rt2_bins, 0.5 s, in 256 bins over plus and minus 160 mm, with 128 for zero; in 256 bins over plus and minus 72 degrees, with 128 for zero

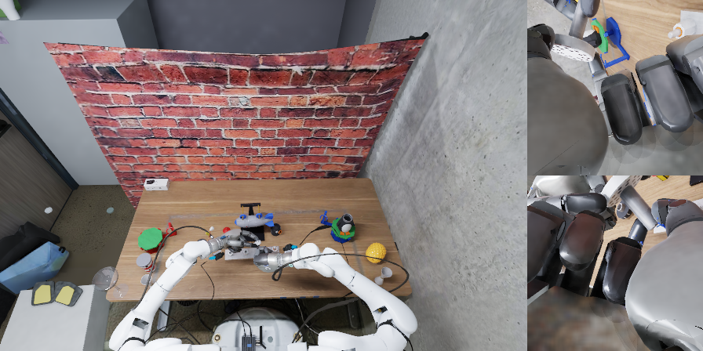R 444 -27 231, 88 33 -34, 38 -92 9, 9, tips -59 -153 225, -58 -171 225, -30 -140 134, -6 -137 140, 10 -146 127. L 464 -6 256, -39 -90 -20, 72 -17 -67, 36, tips -60 148 219, -61 197 220, -28 153 120, -7 157 116, 12 162 110. Camera -71 -41 1339, 65 0 -76, -2 -100 -1

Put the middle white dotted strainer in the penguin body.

0 128 128 128 128 128 128 255 128 128 128 128 128 128 128 128 128 128 128 128 128 128 128 128 128 128 128 128 128 93 124 120 129 124 137 128 128 128 128 128 128 128 128 128 128
